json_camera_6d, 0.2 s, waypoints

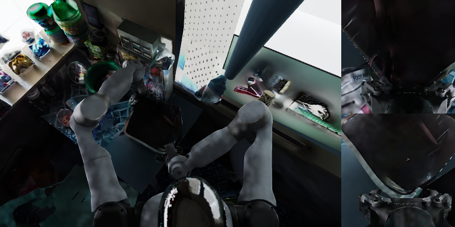R -21 194 1213, -18 -9 98, 93 -34 14, 102. L -154 -50 1325, 7 50 86, -85 48 -20, 102. Camera 1269, -1 -42 -91
{"right": {"position": [-0.021, 0.194, 1.213], "rotation": [-0.323, -0.935, -0.148, 0.928, -0.344, 0.143], "gripper": 0.102}, "left": {"position": [-0.154, -0.050, 1.325], "rotation": [0.515, 0.723, -0.461, -0.854, 0.478, -0.204], "gripper": 0.102}}

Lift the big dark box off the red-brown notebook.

{"right": {"position": [-0.024, 0.189, 1.217], "rotation": [-0.321, -0.935, -0.148, 0.928, -0.342, 0.145], "gripper": 0.102}, "left": {"position": [-0.152, -0.043, 1.327], "rotation": [0.515, 0.722, -0.461, -0.854, 0.478, -0.206], "gripper": 0.102}}
